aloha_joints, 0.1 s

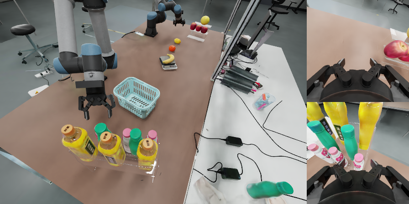R joints -233 -90 126 -171 -92 2, 438 -905 267, 39 -58 -71, -83 -56 -1, 85. L joints -205 -108 145 -109 -53 -134, 319 694 132, 4 65 -76, 97 16 18, 85. Camera 755 -1085 759, -23 59 -78, 90 43 7
[-3.577, -1.879, 2.525, -1.904, -0.920, -2.341, 1.00, -4.065, -1.569, 2.197, -2.979, -1.606, 0.042, 1.00]

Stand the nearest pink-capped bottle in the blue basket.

[-3.577, -1.879, 2.525, -1.904, -0.920, -2.341, 0.99, -4.070, -1.563, 2.202, -2.996, -1.609, 0.042, 1.00]
